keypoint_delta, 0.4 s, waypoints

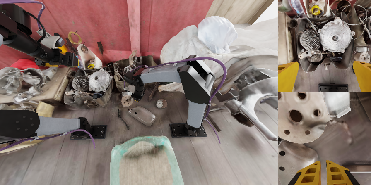R -13 548 301, -8 100 1, 47 3 88, 5. L -370 269 346, -2 88 47, 100 1 2, 93. Camera 618, -1 84 54, 100 1 0

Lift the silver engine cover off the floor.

R502501498503500502499500494
